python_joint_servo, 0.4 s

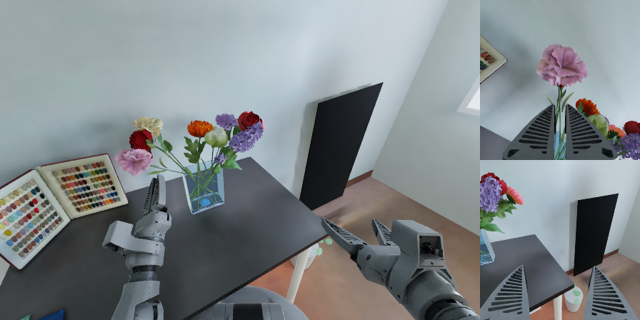R joints -143 5 8 -167 5 -25 6, 215 -258 197, 93 0 -36, -1 -100 -2, 119. L joints 105 -3 1 -110 -45 -31 -20, 348 276 228, 93 12 34, -14 -76 64, 18. Base. Camera -117 23 602, 84 0 -54, 0 -100 0
right.servo_j([-2.496, 0.086, 0.136, -2.913, 0.085, -0.431, 0.111])
right.gripper.move(0.119)
left.servo_j([1.829, -0.047, 0.025, -1.912, -0.782, -0.537, -0.349])
left.gripper.move(0.018)
base.move(0.000, 0.000, 0.000)

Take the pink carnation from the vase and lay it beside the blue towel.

left.servo_j([1.742, -0.033, 0.017, -1.910, -0.800, -0.469, -0.295])
left.gripper.move(0.020)
